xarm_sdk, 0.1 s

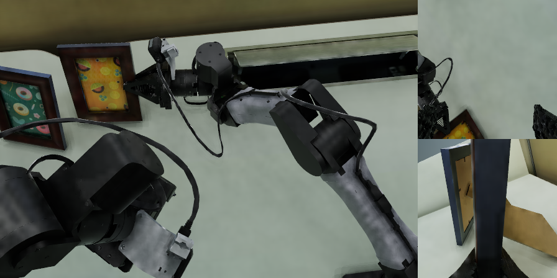R 461 157 95, 10 100 -2, 92 -9 -37, 13. L 118 107 291, 22 -37 -90, -70 58 -41, 76. Camera -44 51 855, 43 -5 -90, -12 -99 0
right.set_servo_cartesian([460.8, 156.6, 95.5, -92.4, -68.2, -3.2])
right.set_gripper_position(120)
left.set_servo_cartesian([118.2, 107.0, 291.0, -155.5, -7.8, -133.1])
left.set_gripper_position(688)

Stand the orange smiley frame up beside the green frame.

right.set_servo_cartesian([476.3, 150.1, 89.9, -91.9, -68.7, -8.1])
right.set_gripper_position(0)
left.set_servo_cartesian([118.2, 107.0, 291.2, -155.4, -7.8, -133.2])
left.set_gripper_position(680)
